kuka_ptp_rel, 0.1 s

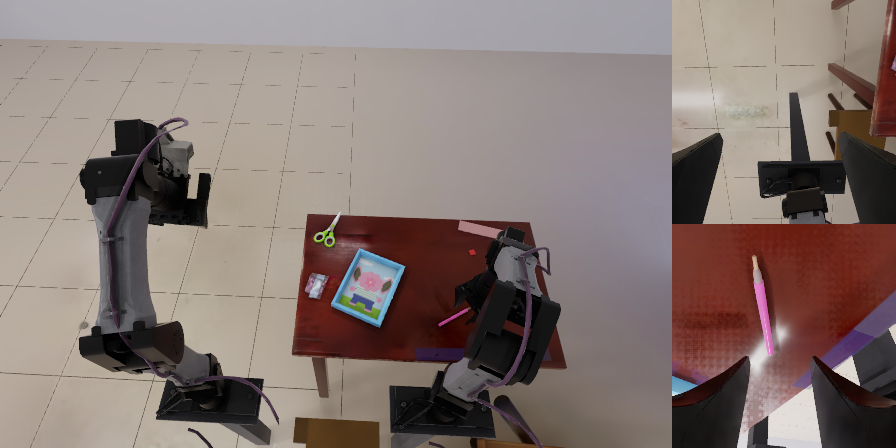R joints -23 89 55 -57 0 39, 210 -327 56, -2 0 -100, -88 -47 2, 45. L joints 10 85 112 -88 4 10, 271 301 320, 48 1 -88, -2 -100 -2, 87. Camera -169 -35 974, 56 3 -83, 5 -100 -1

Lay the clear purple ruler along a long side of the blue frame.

R: PTP_REL {A1 -3.60, A2 -0.65, A3 -0.76, A4 0.09, A5 0.04, A6 -0.68}
R: GRIP(45.6)
